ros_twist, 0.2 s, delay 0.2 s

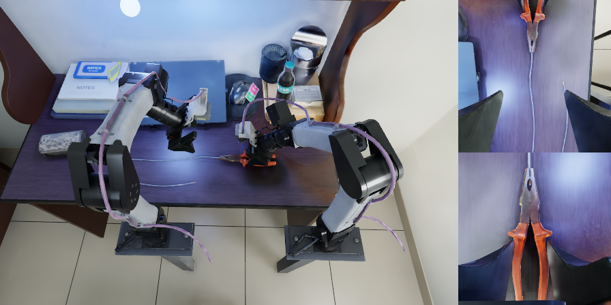R 264 -26 31, 1 73 -68, 100 -1 0, 44. L 260 146 161, 0 -68 -73, -100 -2 1, 86. Camera -162 29 858, 47 1 -88, 3 -100 0

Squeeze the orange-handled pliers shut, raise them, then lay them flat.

right_twist: {linear: {x: 0.000, y: 0.001, z: -0.014}, angular: {x: 0.00, y: -0.01, z: 0.00}}
right_gripper: {position: 0.000}
left_twist: {linear: {x: 0.000, y: 0.000, z: 0.000}, angular: {x: 0.00, y: 0.00, z: 0.00}}
left_gripper: {position: 0.087}
